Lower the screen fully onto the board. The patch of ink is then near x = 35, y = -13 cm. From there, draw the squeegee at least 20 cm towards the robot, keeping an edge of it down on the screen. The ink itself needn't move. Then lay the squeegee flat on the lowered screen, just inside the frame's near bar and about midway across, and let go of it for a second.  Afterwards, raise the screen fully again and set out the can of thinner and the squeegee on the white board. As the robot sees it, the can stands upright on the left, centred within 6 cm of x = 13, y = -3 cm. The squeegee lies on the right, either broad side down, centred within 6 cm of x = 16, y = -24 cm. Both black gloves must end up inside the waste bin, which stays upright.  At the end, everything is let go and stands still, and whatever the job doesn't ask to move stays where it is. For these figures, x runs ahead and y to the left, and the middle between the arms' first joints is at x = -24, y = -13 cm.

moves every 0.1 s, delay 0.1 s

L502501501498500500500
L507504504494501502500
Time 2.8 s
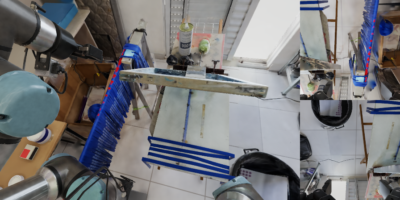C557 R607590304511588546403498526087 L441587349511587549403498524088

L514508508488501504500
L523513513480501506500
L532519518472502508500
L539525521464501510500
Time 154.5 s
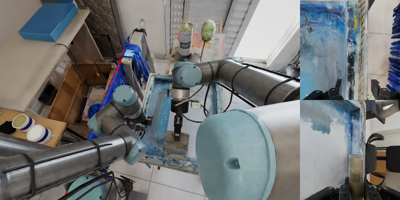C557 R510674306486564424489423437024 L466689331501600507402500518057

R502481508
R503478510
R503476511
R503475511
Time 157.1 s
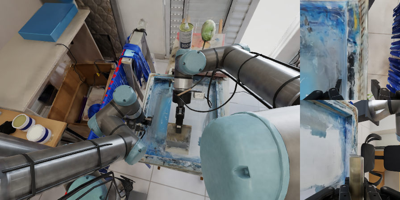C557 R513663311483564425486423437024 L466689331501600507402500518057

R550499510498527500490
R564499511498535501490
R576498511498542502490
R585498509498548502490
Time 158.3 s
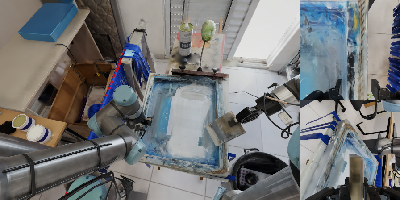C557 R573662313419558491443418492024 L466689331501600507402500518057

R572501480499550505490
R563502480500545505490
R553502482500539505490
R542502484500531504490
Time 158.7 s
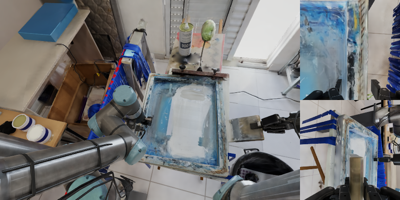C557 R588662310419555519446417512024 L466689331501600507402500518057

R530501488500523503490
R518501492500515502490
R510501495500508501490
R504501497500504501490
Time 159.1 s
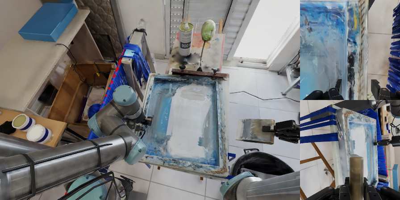C557 R595662307423553534451415521024 L466689331501600507402500518057

R501501498
hold
R499501499
R498501499
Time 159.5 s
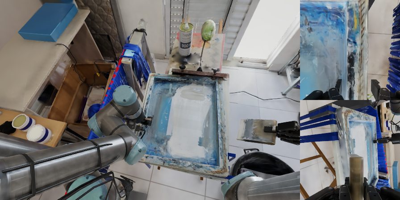C557 R596662307423553535452415522024 L466689331501600507402500518057

hold
hold
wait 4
L500500500499500500467
L500500500499500500467
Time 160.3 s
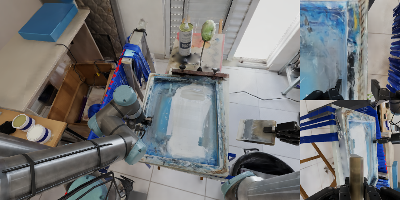C557 R595662307423553535452415522024 L466689331501600507402500518057

L500500500499500500467
hold
L500500500500500500481
L500500500500500500488
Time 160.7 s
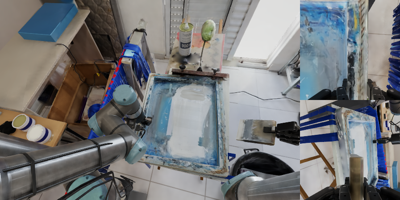C557 R595662307423553535452415522024 L466689331501600506402500518036

L500500500500500500488
L500500500500500500488
hold
hold
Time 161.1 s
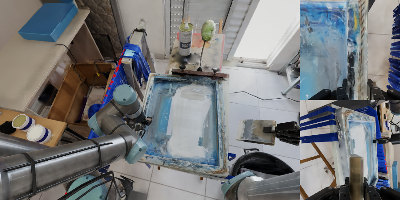C557 R595662307423553535452415522024 L466689331501600506402500518036

hold
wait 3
L500498500
L500498500
L500493500499500500490
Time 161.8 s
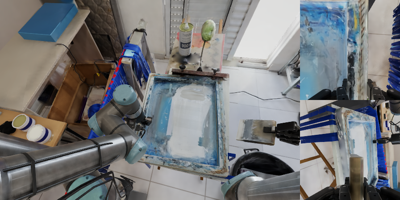C557 R595662307423553535452415522024 L466688331501600506402500518036

L500489500497500501490
L500484501496500501490
L500480501494500501490
L500482501495500501490
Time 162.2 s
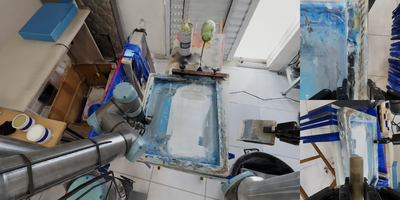C557 R595662307423553535452415522024 L466686331500600504402500518036

L500480501494500501490
L500479502494500501490
L500482502495500501490
L500481502495500502490
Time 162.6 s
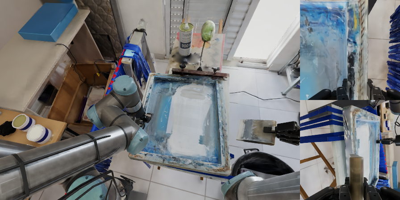C557 R595662307423553535452415522024 L466681332499600499402500518036

L501480502495500502490
L500482502495500502490
L501481503495500501490
L501479503494500501490
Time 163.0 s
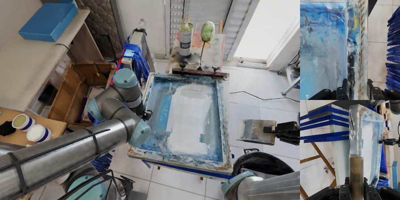C557 R595662307423553535452415522024 L467677332498600494402499518036

L501482503495500501490
L501481503495500501490
L501480504494500502490
L501483503495500501490
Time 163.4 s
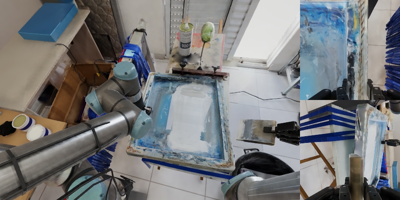C557 R595662307423553535452415522024 L467672333497599490402499518036

L501481504494500502490
L501480505494500501490
L501483504495500501490
L501481505495500501490
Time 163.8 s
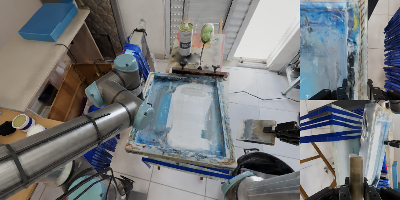C557 R595662307423553535452415522024 L467667334496599485402498518036

L501480505494500502490
L501483505495500502490
L501482505494500502490
L501481506494500502490
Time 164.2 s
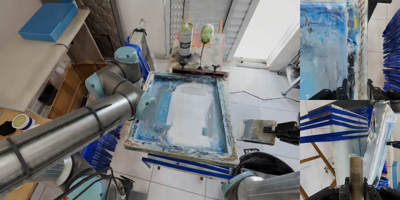C557 R595662307423553535452415522024 L467664335494598481402498518036

L501483505495500501490
L501482506495500501490
L502481507494500501490
L501484506495500501490
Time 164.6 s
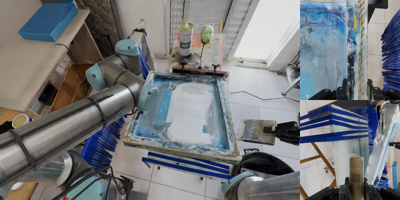C557 R595662307423553535452415522024 L468659336493597476402498518036

L502482507494500502490
L502481507494500502490
L502484506495500502490
L502483507495500502490
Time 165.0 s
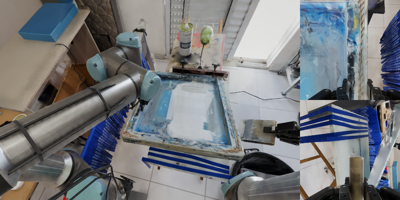C557 R595662307423553535452415522024 L468655338492596472402497519036

L502482508495500501490
L502484507495500501490
L502482508495500501490
L502481509494499501490
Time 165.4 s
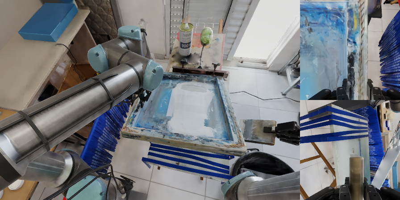C557 R595662307423553535452415522024 L469651339491594468402497519036

L502484508495499501490
L502483508494499501490
L502482509494500502490
L502485508495500502490
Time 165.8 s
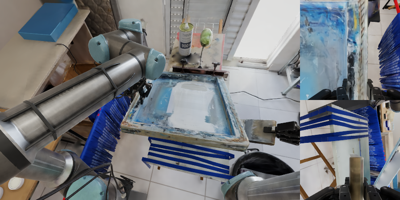C557 R595662307423553535452415522024 L469647341490592463402497518036

L502483509495500502490
L502483510494500502490
L502485508495500501490
L502487507496500501490
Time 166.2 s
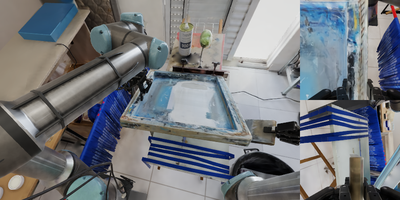C557 R595662307423553535452415522024 L470643344489591459402496519036

L501490506497500501490
L501492504498500501518
L501494503498500500518
L501491505499500500540
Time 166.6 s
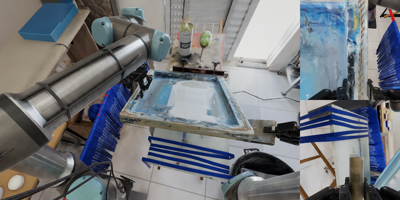C557 R595662307423553535452415522024 L470641345488589457402496519036

L502487507500500500540
L503484510501500500540
L503481511501500500533
L503481512501500500520
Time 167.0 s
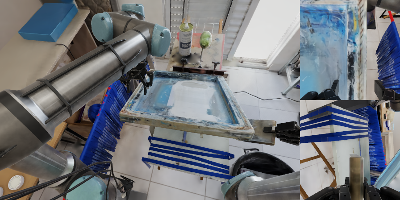C557 R595662307423553535452415522024 L470637347488589457402496519076

L502486509501500500511
L501490506
L501495503
L500497502
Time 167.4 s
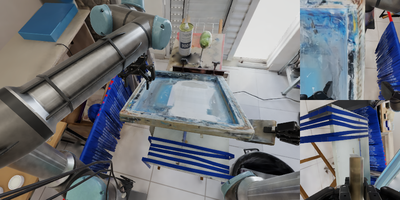C557 R595662307423553535452415522024 L471634349488590458402496519088

hold
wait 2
R493504505
R473514515499501499490
R444526526
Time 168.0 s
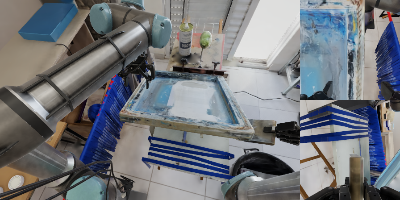C557 R594663308423553535451415522024 L471634349488590458402496519088

R413535532
R391538532
R385534525500500501490
R401525515
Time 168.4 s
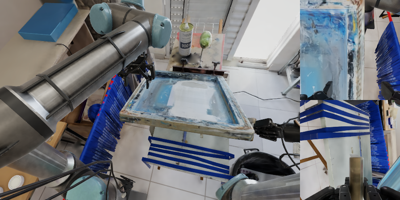C557 R571672316424554535451416523024 L471634349488590458402496519088

R429516507
R456509502
R476504500
R488502499
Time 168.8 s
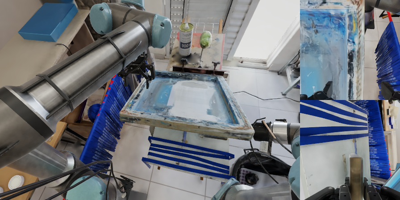C557 R558674317423553535452415523024 L471634349488590458402496519088

R493501499
R497500499
hold
hold
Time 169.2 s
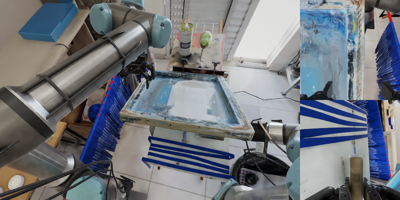C557 R556675317423553535452415523024 L471634349488590458402496519088

hold
hold
hold
hold
hold
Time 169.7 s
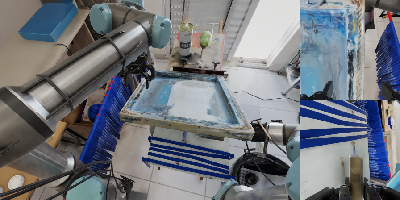C557 R556675317423553535452415523024 L471634349488590458402496519088

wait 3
R500503501
R500506501
R499510501
R498513500
R496510500500500500514
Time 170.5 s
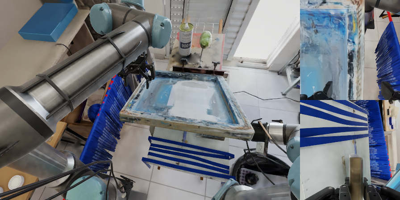C557 R558676317423554535451416522024 L471634349488590458402496519088

R493507500500500500514
R495507498497500496524
R498507497495500491524
R502512495492500484525
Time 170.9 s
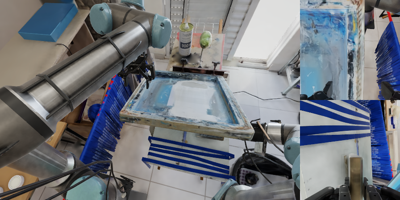C557 R557678318424555535450417523038 L471634349488590458402496519087

R505517494490500479512
R504515494491500482506
R505517494490500481506
R505517494490500481500
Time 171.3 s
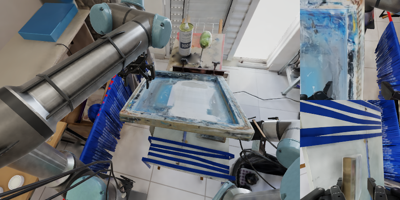C557 R559681317436571530436429529050 L471634349488590458402496519087

R504517494491500481500
R506515494492500483505
R507513493493500485500
R507511493494500488500
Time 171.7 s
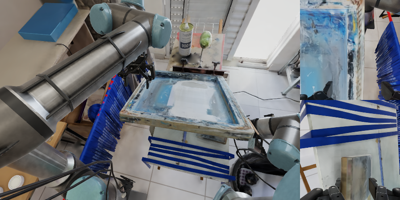C557 R561684316446580525427440533054 L471634349488590458402496519087

R509505492496500492500
R511498491497500495500
R512493491498500498500
R514488490
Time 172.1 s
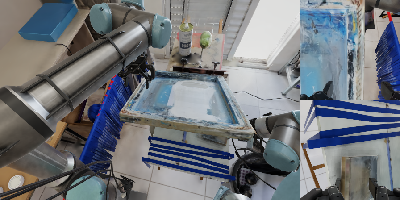C557 R563685314451585522423447535055 L471634349488590458402496519087

R515486492
R511489494
R507493496
R504496497
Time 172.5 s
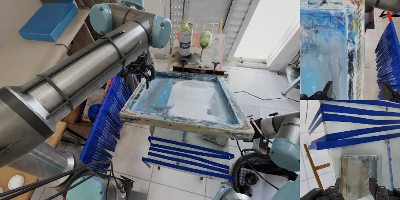C557 R566682313451585522423447535055 L471634349488590458402496519087

R502498498
hold
hold
hold
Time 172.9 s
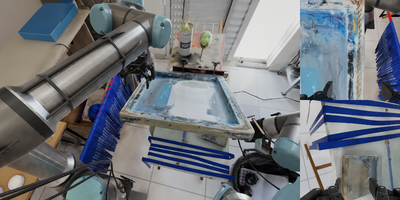C557 R567682312451585522423447535055 L471634349488590458402496519087

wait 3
R498500499501498501500
R496500498501496502500
R494500497502493503500
R492499496503491505500
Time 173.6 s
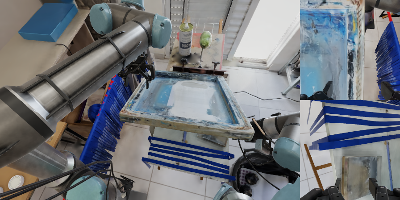C557 R566682312450584521423446532055 L471634349488590458402496519087

R491497496505488507500
R489495495507486509500
R488493495508484511500
R487491495510482512500
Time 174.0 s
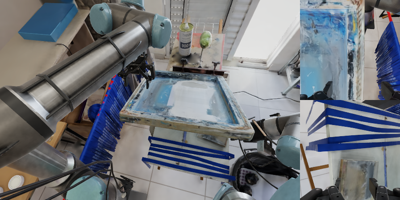C557 R564681310442579519424439521055 L471634349488590458402496519087

R486489495512482514500
R486486495514481515500
R486483496517482516500
R486480498519482517500
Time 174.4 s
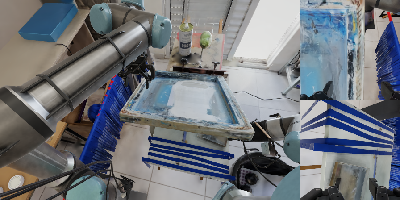C557 R561678309432571517429430505055 L471634349488590458402496519087

R487477499521483517500
R489474501523485517500
R491472502524487517500
R493470504525489517500
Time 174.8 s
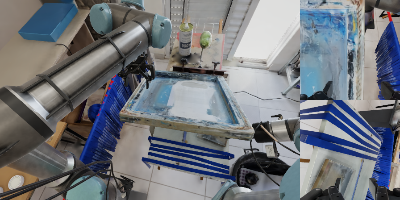C557 R557672309419555518442421480055 L471634349488590458402496519087

R495468506526491516500
R497467508527493516500
R499467509527495515500
R502467510527497514500
